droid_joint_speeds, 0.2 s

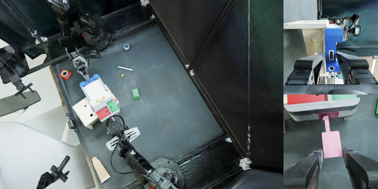R joints 25 -27 53 -40 27 55, -87 -147 148, -2 70 -71, 100 3 0, 26. L joints -56 9 65 114 82 105, -130 146 140, 14 -99 -2, 0 -2 100, 22. Camera -40 -298 1037, 13 27 -95, 90 -44 0

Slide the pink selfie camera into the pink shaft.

[-0.02, 0.02, 0.01, -0.01, -0.05, -0.02, 1.00, 0.00, 0.00, 0.00, 0.00, 0.00, 0.00, 1.00]
